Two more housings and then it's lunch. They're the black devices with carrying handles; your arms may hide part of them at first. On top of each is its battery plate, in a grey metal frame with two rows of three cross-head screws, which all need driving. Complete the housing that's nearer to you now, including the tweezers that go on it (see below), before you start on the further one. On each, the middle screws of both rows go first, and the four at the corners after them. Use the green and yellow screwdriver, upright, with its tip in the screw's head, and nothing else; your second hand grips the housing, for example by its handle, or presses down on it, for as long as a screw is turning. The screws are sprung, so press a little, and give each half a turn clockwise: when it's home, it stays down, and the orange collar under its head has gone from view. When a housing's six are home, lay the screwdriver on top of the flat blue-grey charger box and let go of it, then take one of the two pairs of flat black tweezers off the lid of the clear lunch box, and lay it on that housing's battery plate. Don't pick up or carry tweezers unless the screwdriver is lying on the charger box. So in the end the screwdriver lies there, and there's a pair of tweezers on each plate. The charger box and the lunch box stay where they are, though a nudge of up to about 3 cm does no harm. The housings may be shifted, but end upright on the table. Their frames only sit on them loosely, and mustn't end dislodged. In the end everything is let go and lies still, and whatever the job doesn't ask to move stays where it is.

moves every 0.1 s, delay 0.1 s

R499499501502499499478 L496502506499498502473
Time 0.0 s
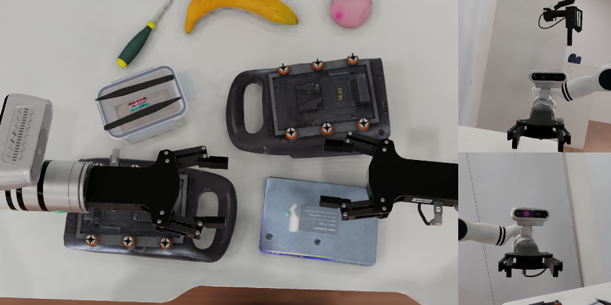C574 R522649283401505512512514598064e583619233 L494641276600506497498482402065e431619233

R499498502504499497478 L493504512499496504473
R497497504507498495486 L486507523499492507483
R496497505508498493500 L482509529497490508500
R497497505506498494500 L484508524498492507500e487496499
R497497504507498495500 L485508524498492507500e487495499
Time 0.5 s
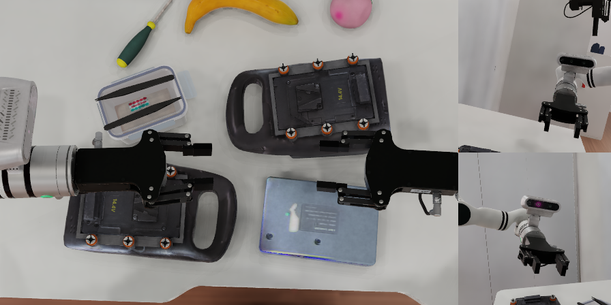C574 R521647285401512510510502599043e582619232 L489644286598516508511479403038e429618233

R496497505509497493500 L481509529497490508500
R496496506509498493500e506499498 L481509528498491509500
R496495506509498493500e507498498 L481509528498491509500
R499495507509498493500 L481509530498490509500
R498496507508498493500 L482508529498491508500
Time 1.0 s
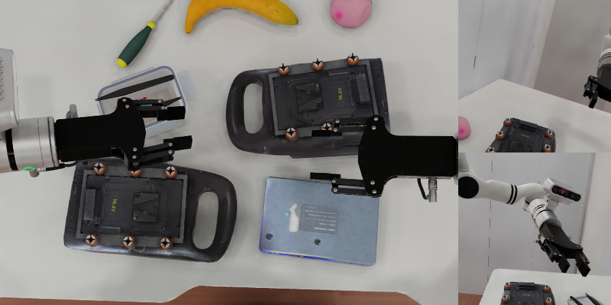C574 R519645288403523508505485599043e583619232 L480649300592531523531477408038e424616234

R497496507508497493500 L482508529498491508500
R496496507510497493500 L481509531498490509500
R497496506509498493500 L482508529498491509500
R497496506509498493500e509497501 L481507528498491509500
R496495507510497492500e511495503 L480508530498490509500
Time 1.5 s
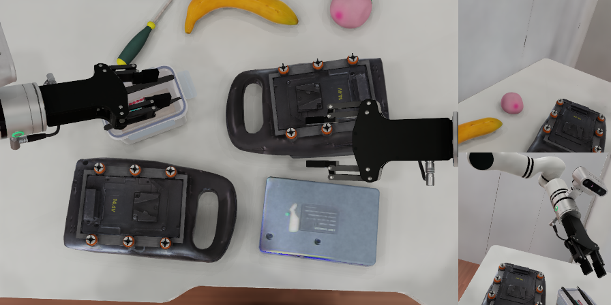C574 R517643291407535508497470595043e584618233 L471654314582546535549479415038e423614237

R499495507508498493500 L482508528498491508500
R497495507509497493500 L483510528498491509500
R496495508511497491500 L482512529497489510500
R497495506509498493500 L486509523498492509500
R497495507510497493500 L487514521498491510500
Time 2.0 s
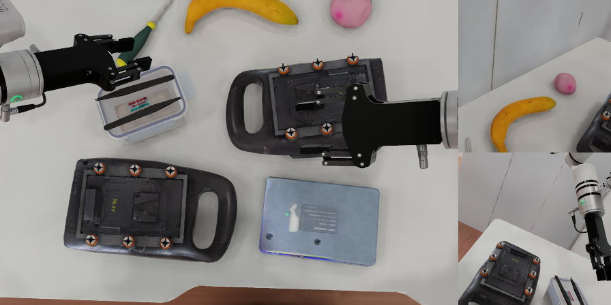C574 R516640294412546511488456589043e587616235 L462659328566560545565484426038e423613240

R496495509512496490500e508493508 L485521522497488511500
R497495506508498494500e508494505 L492514513499493507500
R499496507508498494500 L493515513499493508500
R497495508511497491500 L489523518497488511500
R495492510513496490500 L490525519497488512500
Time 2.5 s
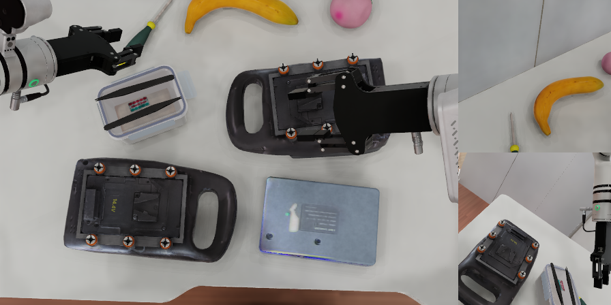C574 R514638298419556515476443579043e588614238 L456670336545573552581493441038e427613242

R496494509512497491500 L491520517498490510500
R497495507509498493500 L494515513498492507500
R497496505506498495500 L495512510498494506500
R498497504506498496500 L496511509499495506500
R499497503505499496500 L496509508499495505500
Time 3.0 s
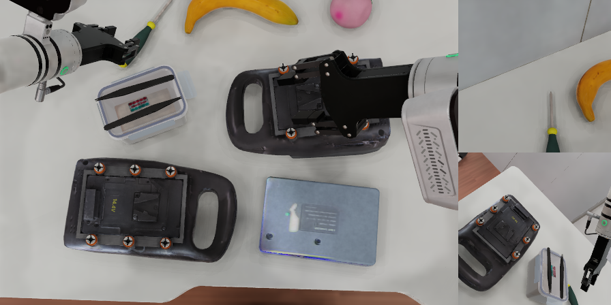C574 R512636301425563520465436568043e588612242 L452678343526580554589503454038e432613245

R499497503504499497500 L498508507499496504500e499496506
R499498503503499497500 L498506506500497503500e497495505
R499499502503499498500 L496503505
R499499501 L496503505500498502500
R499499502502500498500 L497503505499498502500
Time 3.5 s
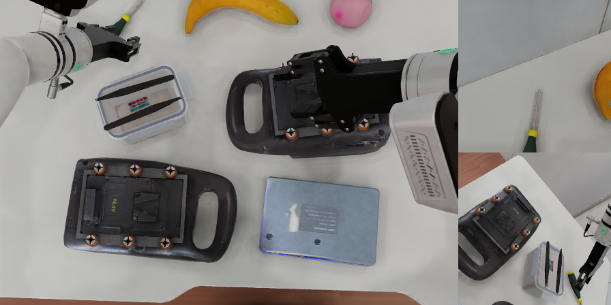C574 R512635302427565523462434564043e588611244 L451682345519582554591506459038e433612247

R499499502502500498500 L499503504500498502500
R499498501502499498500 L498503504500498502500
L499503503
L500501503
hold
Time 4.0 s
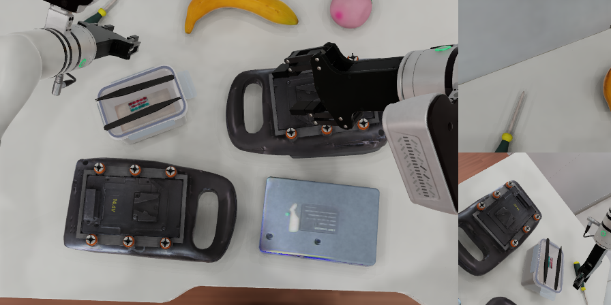C574 R512635303429566524460434563043e588611244 L450683346516583554592508461038e434611249

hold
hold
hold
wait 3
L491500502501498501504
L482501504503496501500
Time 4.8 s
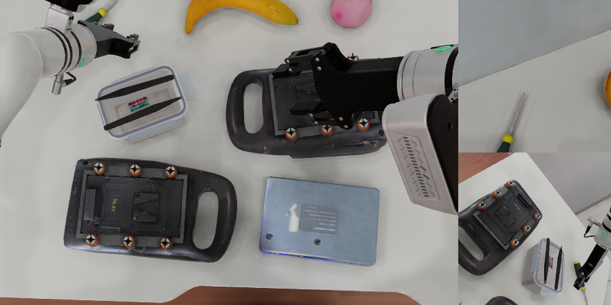C574 R512635303429566524459434563043e588611245 L449683347515582555592509461039e434611249

L471503505505494502500
L465505505505494502500
L466504505505494501500
L478502503503496500500
L483504502502496501500
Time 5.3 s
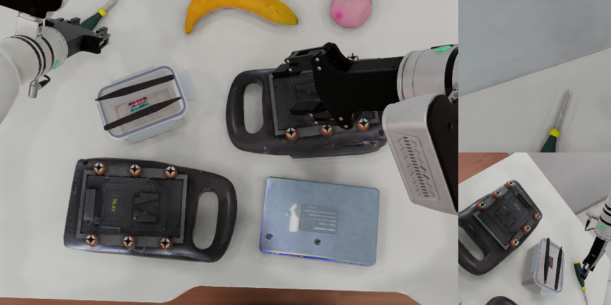C574 R512635303429566524459434563043e588611245 L435684350508578563595514471042e432612247

L483506503503496501500
L484507502503496501500
L487505501503496500500
L490504502502497500500
L492505500501498500500e495498500
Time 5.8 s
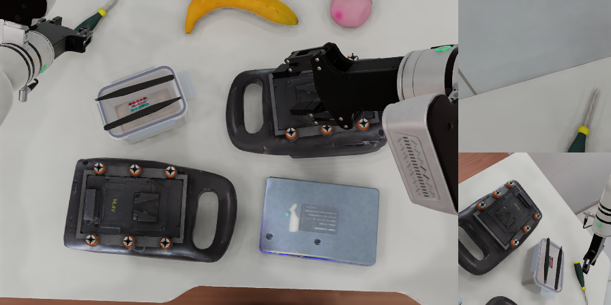C574 R512635303429566524459434563043e588611245 L428687352503574567596516478042e431612246

L495501501e494498499
L494501501501499501500
L495504500501498501500
L496505499
L497505499501499500500
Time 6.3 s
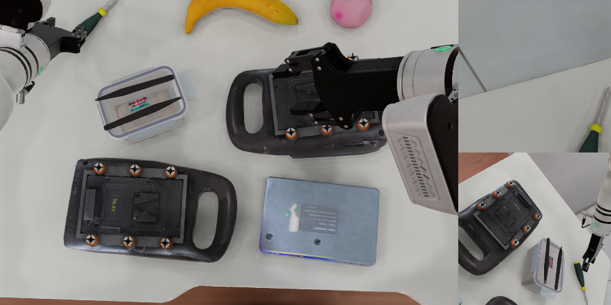C574 R512635303429566524459434563043e588611245 L425688353501573569596518480042e430612246

L496504501502498500500
L498503500
L500502499
hold
hold
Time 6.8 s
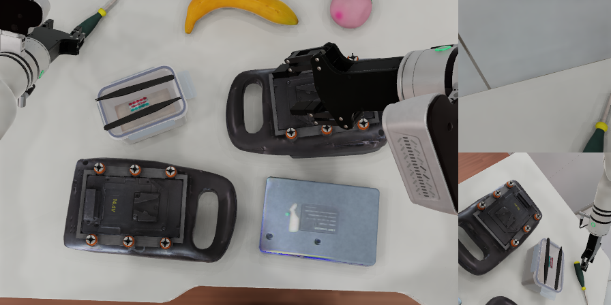C574 R512635303429566524459434563043e588611245 L424689353500572570597518482042e431612246

hold
L501503499
L501505499
L501506500
L502505501
L502504501
L502504501
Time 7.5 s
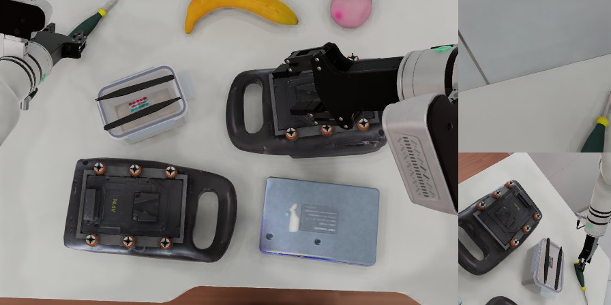C574 R512635303429566524459434563043e588611245 L424691353500572569597518482042e431612247

L502505501
L501505502
L501504502
L500503502
L500502501
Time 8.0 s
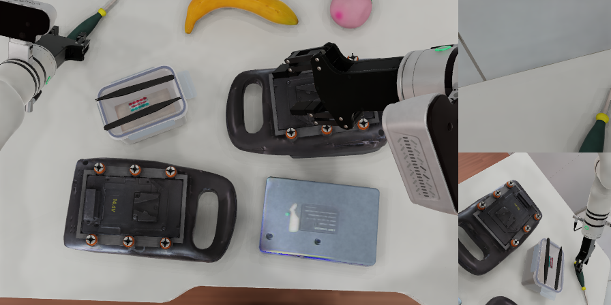C574 R512635303429566524459434563043e588611245 L425694353500572569597518482042e432611249

L500502501
L500503502
L501503501
L501501502
L500502501
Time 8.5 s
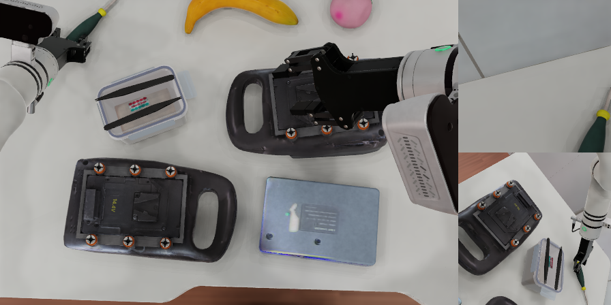C574 R512635303429566524459434563043e588611245 L425696353500572569597518482042e433609251

L500502501
hold
L501500501
L500501501
L500502501
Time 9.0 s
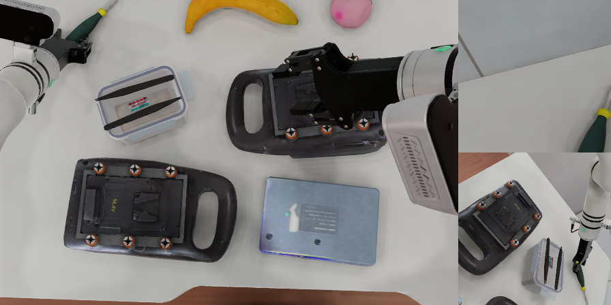C574 R512635303429566524459434563043e588611245 L425697353500572569597518481042e434608253

L501501501
L501502500
L501503500
L500500500
L500500500500500500500
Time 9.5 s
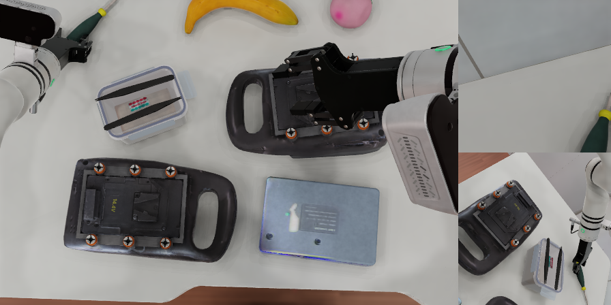C574 R512635303429566524459434563043e588611245 L424697354499571570597518483042e435607254

hold
hold
L503500499500500500495
L505500499500500500495
L506501498500501501489
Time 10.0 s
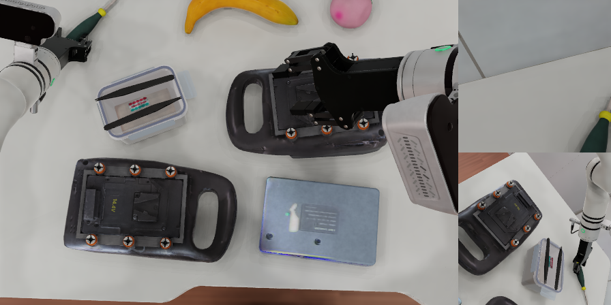C574 R512635303429566524459434563043e588611245 L425697354499571570597518483038e435608253

L507502498499501500491
L505502498499501500466
L504501499499501500470
L503502498499501500482
L503502498500501500482
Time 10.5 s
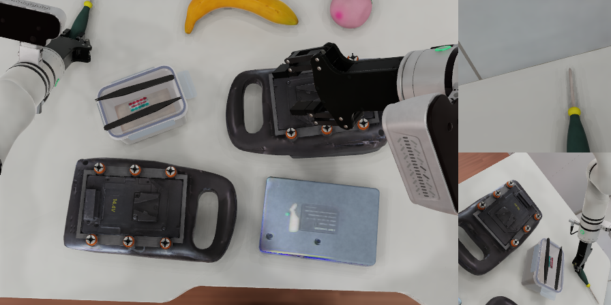C574 R512635303429566524459434563043e588611245 L426697354499571570597519483020e435609252

L503501499500501500482
L502501499
L502501499
L501495496
L501489494
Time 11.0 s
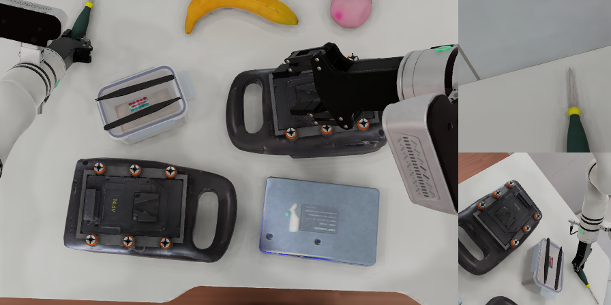C574 R512635303429566524459434563043e588611245 L427696354500571571597517483020e434611249

L501480484
L506472477
L501485482
L498500491
L499501498
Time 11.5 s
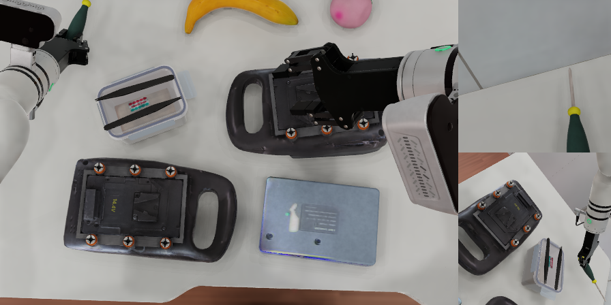C574 R512635303429566524459434563043e588611245 L429687347499571570596519481020e433617238

L500498501
hold
Le495498500
Le495498500
L497498501
L499499501
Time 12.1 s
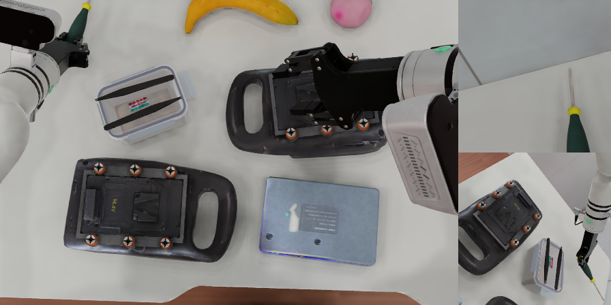C574 R512635303429566524459434563043e588611245 L429687347499571570596519481020e432617238

hold
hold
hold
hold
hold
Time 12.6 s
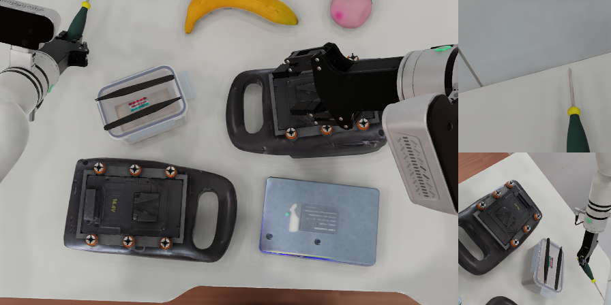C574 R512635303429566524459434563043e588611245 L429687347499571570596519482020e431617238

R497500502501499500500 L502494498498500498490
R493500503 L504487496496500496490
R488501504500499501500 L507477492494500494490
R484501505500499502500 L509471488492501492490
R486501504 L507475490493501493490
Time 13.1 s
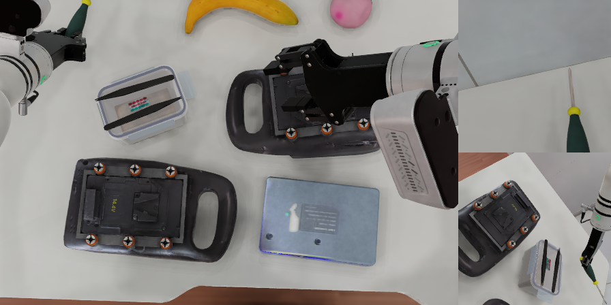C574 R507635305428565523459433561043e585611247 L432677344507577564598508480020e428615239

R484501505500498501500 L508476489493501493490
R480502507500498502500 L513473486492501492490
R478502507500498502500 L512471487492501492490
R477502506500497502500e493495510 L515474484492501492490
R476501507500497502500e493493511 L518475481492501492490
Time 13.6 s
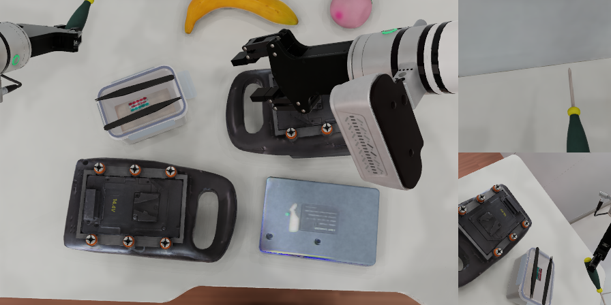C574 R498636308425563521459431560043e581610250 L437665338518582554598492480020e423611243

R479501508 L519478480492502492490
R478501507500498502500 L519479479492502492490
R476502507501497502500 L520480477492502492490
R476501507500498502500 L520480478492502492490
R477501506500498502500e492491511 L520480478491501492490
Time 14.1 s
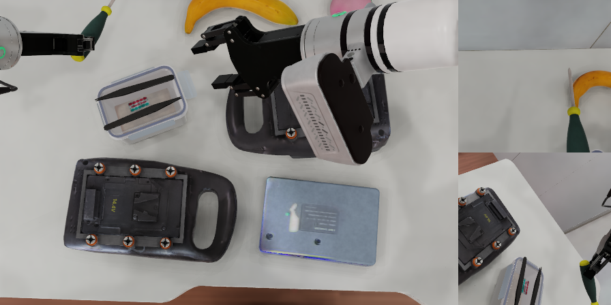C574 R487637312423561518459430558043e576607255 L447654327532585541595474481020e420607246

R478502506500497502500e493490511 L521479477492501492490
R481501508 L520480478493502492490
R488500505 L511489486495502495490
R489499502500499501500 L510491488496501496490
R490501502 L512490486495501496490
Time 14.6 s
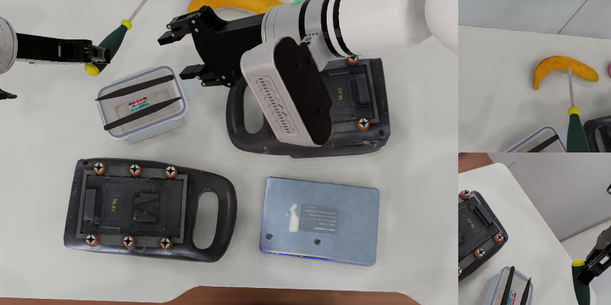C574 R479638315421560516458429557043e572603260 L456645317544585530590459484020e420604249

R490500502500499502500e499494505 L512489487495502496490
R492500502e502493506 L509490489496501496490
R496500504 L507493490497501497490
R496499503 L505495492
R497500501 L504496494498501499490
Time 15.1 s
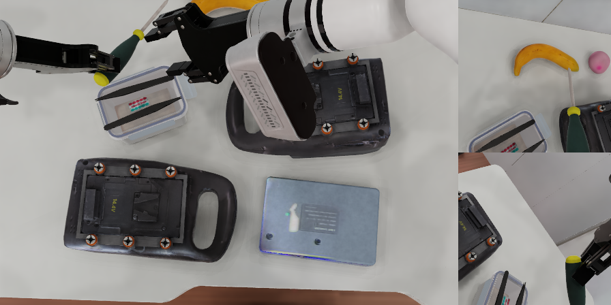C574 R476638316420558516459429556043e571602261 L460642313548584526588454485020e420603250

R497500500 L504496494e495496500
R496501501500499500500 L503497494498501499490e494496499
R496501501 L502497496499500498490
R496499501e503495503 L503497497
R497499501e504495503 L503497497499500499490
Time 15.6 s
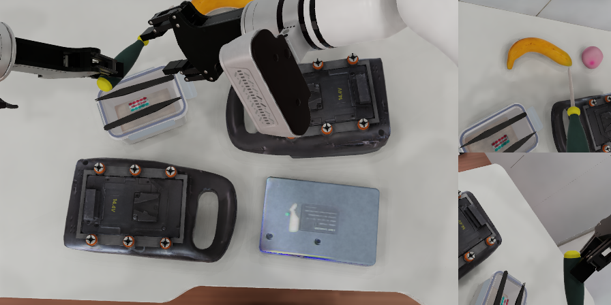C574 R474638316420558515458429556043e570601262 L461640311550583524586451487020e418602250

R500500502 L503498496
L501499497
L500500497e496497500
L500500498
hold
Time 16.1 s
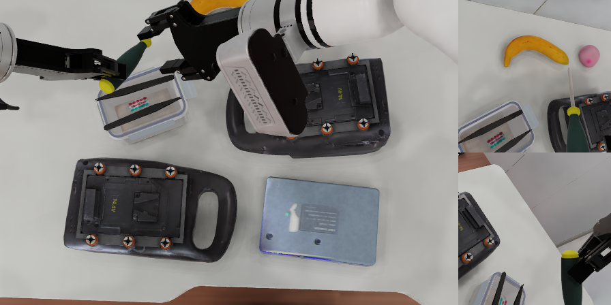C574 R474638317420558515458428556043e570600263 L462640310551583523586451487020e418602250

hold
hold
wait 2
R493504501501499500500
R487508502502498500500
R482510501502498500500
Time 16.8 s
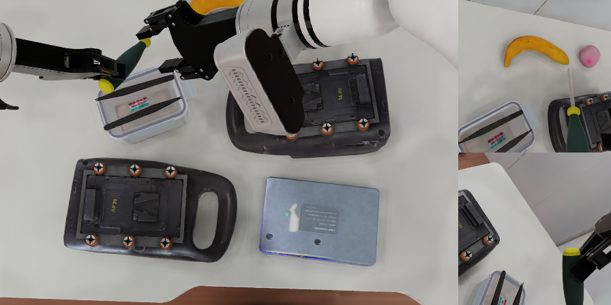C574 R472640318420558515457428554043e568599263 L462639311551583523586451487020e418602250

R482509501
R485508501501498500500
R491504500
R492502500
R492503501e498494504 Le495497499
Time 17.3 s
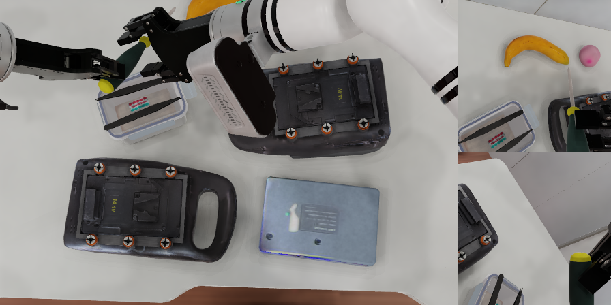C574 R466644318420559514456427553043e563598264 L462639310551583523586451487020e417602250

R493502501e500494504 Le495496499
R498499502501500500460
R500499501501500500460
R500499500500500500471
R500500501500500500483
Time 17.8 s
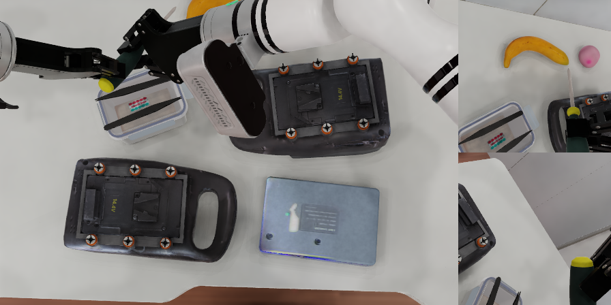C574 R464644318420558514456427553018e562597265 L462639311551583523586451486020e416601250

R500500501500500500483
R500500501500500500483
R500500500 L500500499499500500520
L500500499499501500520
L500500499500501500516
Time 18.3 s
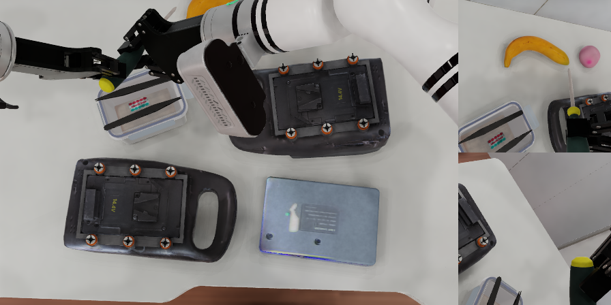C574 R464644318420558514456427553018e562597265 L462639311551583522586451487035e416601250

hold
hold
hold
hold
R500500499497502501490 L501501500503498499500
R500501499494503502490 L501502501507496498500
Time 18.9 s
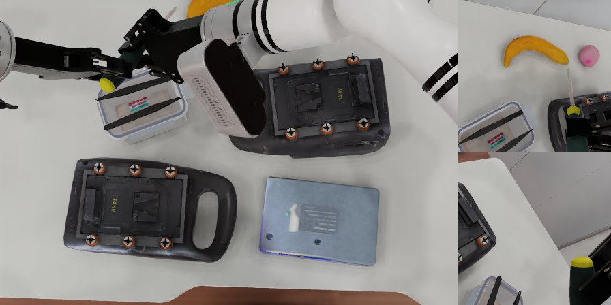C574 R464644318420558514458428556018e562597265 L462640310551582525586451486038e417605245

R501502497490505503490 L501503504512493497500
R501504496486507503490 L502504505515491496500
R501505495485508503490 L502504504516491496500
R501505495485508503490 L501504503517490496500
R501504496488505503490 L501503503513492496500
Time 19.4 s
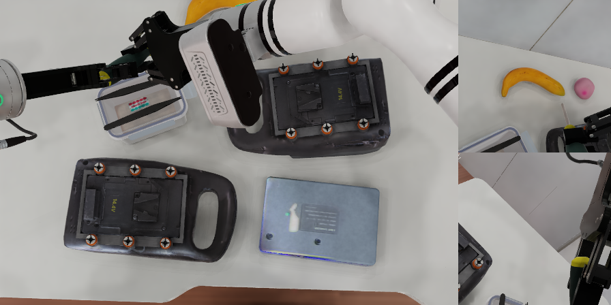C574 R465646317418556511470441575018e562598264 L463641312551569551585450483038e421614232

R501504498492504502490e503497502 L501504501509494496500
R500501498496502501490e504497502 L500500502505496498500
hold
L500498502
L500499502
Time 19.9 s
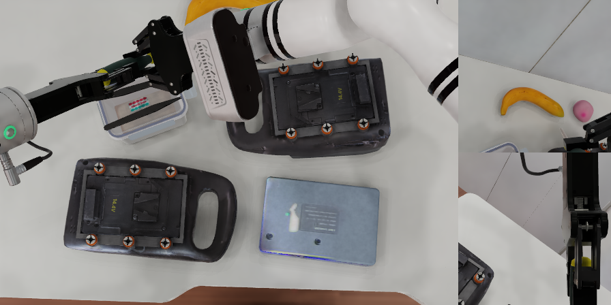C574 R465646316417555510474446580018e563597265 L463642312550564559584448485038e426620221

L500499502
L499499502
hold
hold
L500500501500500500492
L501501502500500500492
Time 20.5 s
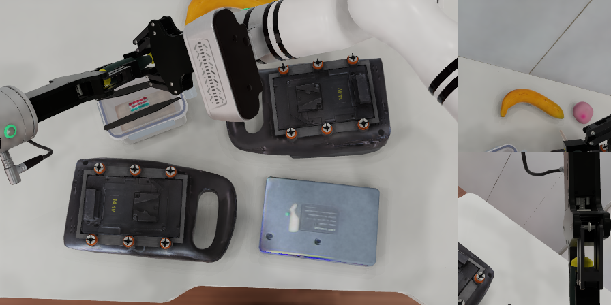C574 R465646316417555510474446580018e563597265 L463641312550563559584448484036e426620221

L501501502500500500465
L501500501500500500469e496499498
L498501500500499500482e496499497
L498501500500499500482
L498501500500500501482
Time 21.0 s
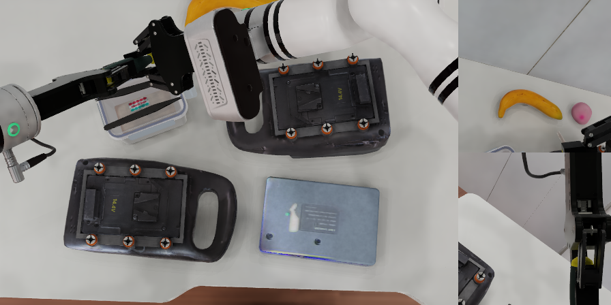C574 R465646316417555510474446580018e563597265 L464641313550563559584448484020e426620221

R499500500500500500525 L498501500
R499500500500500500525 L498501500
R500501500500500500520
R500501500500500500505
hold
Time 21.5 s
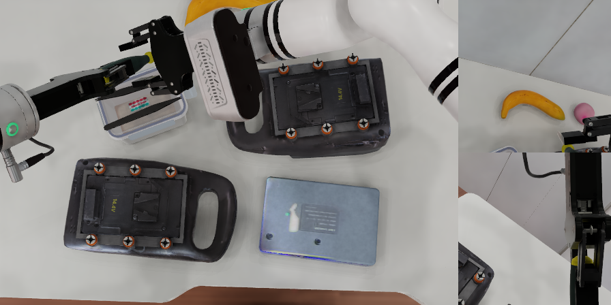C574 R465647316417555510474446580041e563597265 L463642313549563560585449484020e425619222

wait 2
R506497499501498498509 L497500498498500501490
R512493498502496497509 L493500497496500503490
R522496493504492494505 L491498492492500507490
R531501487506488492500 L490496487489499511490
R522502492504493494500 L495495492494501508490
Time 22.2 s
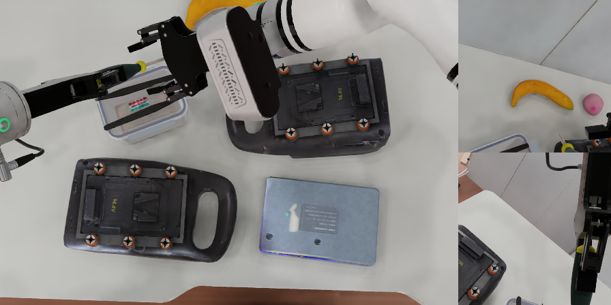C574 R473645312421561503461444573050e567595266 L460641309543574552589454492020e421616228

R518509491503494495500 L499495491494501507490
R522516482504490493500 L501495485490500508490
R524517482503491493500 L502492486492501509490
R523516483504491493500 L502492486492501509490
R525519481505491493500 L503492484491501510490
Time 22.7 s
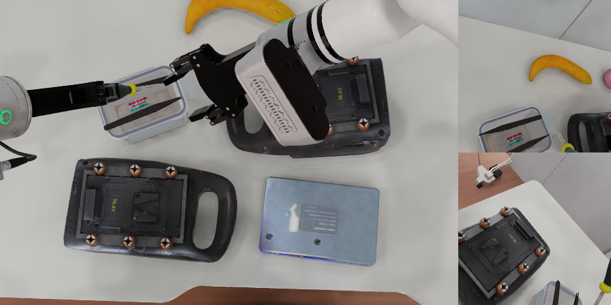C574 R482651305428569496445445563050e573595265 L460639303532586540594466498020e418608241

R524519481505491493500 L504491485492501509490e492473530
R524520481504490492500 L504492485491501509490e492469529
R523521480505489492500 L501492485490501511490
R520518482504491493500 L502492487492501509490
R514521481504490492500 L502495489491501510490
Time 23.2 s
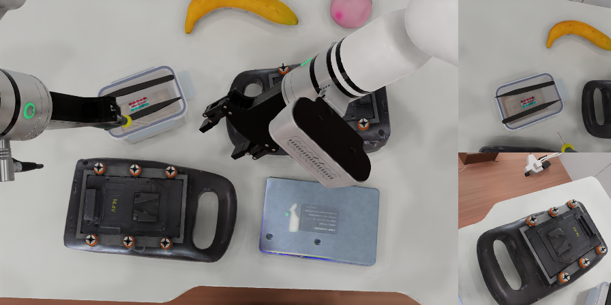C574 R493661294438578490428449547050e578597263 L462635295517595525598481503020e419596256

R510524478506487491500 L501499489487500512490e509468527
R505516484504491494500 L502498494492500507490e500472518
R500515485504492495500 L501498502495500506490
R499520483505490493500 L500503501492500508490
R497516484504491494500 L501502500493500507490e508480513
